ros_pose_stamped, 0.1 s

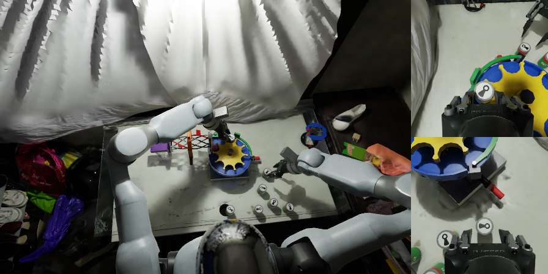R 396 -304 87, 24 25 -94, 72 -70 0, 53. L 553 -113 170, 0 -49 -87, -100 0 0, 40. Camera 14 46 1230, 46 -3 -89, -8 -100 0
right_pose: {position: {x: 0.3956, y: -0.3037, z: 0.0871}, orientation: {x: -0.907, y: -0.384, z: -0.159, w: 0.069}}
right_gripper: {position: 0.0529}
left_pose: {position: {x: 0.5529, y: -0.1135, z: 0.1700}, orientation: {x: 0.682, y: -0.685, z: 0.179, w: 0.182}}
left_gripper: {position: 0.0398}

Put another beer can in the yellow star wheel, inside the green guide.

right_pose: {position: {x: 0.3975, y: -0.2998, z: 0.0719}, orientation: {x: -0.908, y: -0.381, z: -0.159, w: 0.065}}
right_gripper: {position: 0.0532}
left_pose: {position: {x: 0.5529, y: -0.1135, z: 0.1700}, orientation: {x: 0.683, y: -0.685, z: 0.178, w: 0.181}}
left_gripper: {position: 0.0000}
